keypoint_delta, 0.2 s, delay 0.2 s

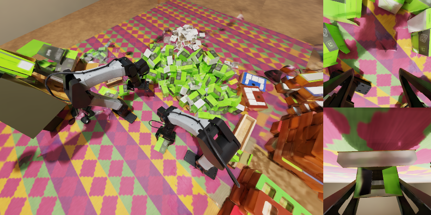R 9 651 73, -27 79 -55, 91 2 -42, 68. L -155 581 429, 3 99 16, 100 -3 -3, 97. Camera 711, 0 90 44, 100 0 0

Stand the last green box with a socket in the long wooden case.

R598429533532538575489521530 L607482447489497384566504563
